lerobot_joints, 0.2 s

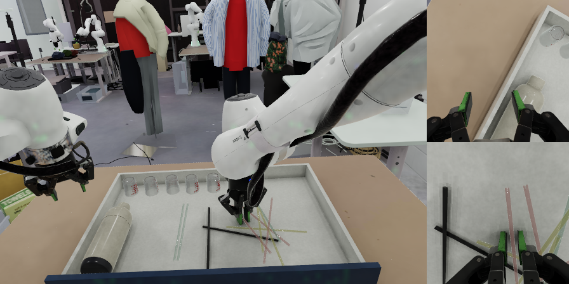R joints 26 17 7 -116 -3 133 14, 503 -89 21, 0 1 -100, 38 -93 -1, 13. L joints -50 -29 34 -147 47 131 -76, 469 341 158, 37 20 -91, 49 -87 0, 55. Camera -97 -48 556, 89 4 -45, 1 -100 -7
{"right_j1.pos": 25.8, "right_j2.pos": 17.5, "right_j3.pos": 7.5, "right_j4.pos": -116.0, "right_j5.pos": -3.1, "right_j6.pos": 133.5, "right_j7.pos": 14.0, "right_grip.pos": 16, "left_j1.pos": -50.0, "left_j2.pos": -28.7, "left_j3.pos": 34.5, "left_j4.pos": -146.9, "left_j5.pos": 46.9, "left_j6.pos": 131.1, "left_j7.pos": -75.6, "left_grip.pos": 67}

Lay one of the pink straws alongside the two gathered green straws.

{"right_j1.pos": 25.9, "right_j2.pos": 17.5, "right_j3.pos": 7.4, "right_j4.pos": -116.0, "right_j5.pos": -3.2, "right_j6.pos": 133.5, "right_j7.pos": 14.2, "right_grip.pos": 15, "left_j1.pos": -50.0, "left_j2.pos": -28.7, "left_j3.pos": 34.5, "left_j4.pos": -146.9, "left_j5.pos": 46.9, "left_j6.pos": 131.1, "left_j7.pos": -75.6, "left_grip.pos": 67}
